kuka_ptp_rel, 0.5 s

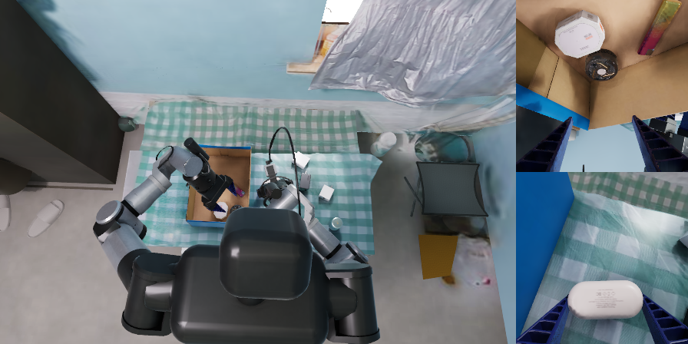R joints -22 -17 39 -95 -4 67 -60, 394 -59 46, 52 16 -84, 32 -95 1, 78. L joints -40 46 -40 -89 86 82 -5, 291 103 131, -26 -43 -87, 86 -51 0, 71. Camera 27 -12 1341, 30 1 -95, 3 -100 0

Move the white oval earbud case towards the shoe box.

R: PTP_REL {A1 10.28, A2 3.76, A3 6.53, A4 -5.99, A5 19.88, A6 4.64, A7 20.00}
R: GRIP(36.3)
L: GRIP(70.9)
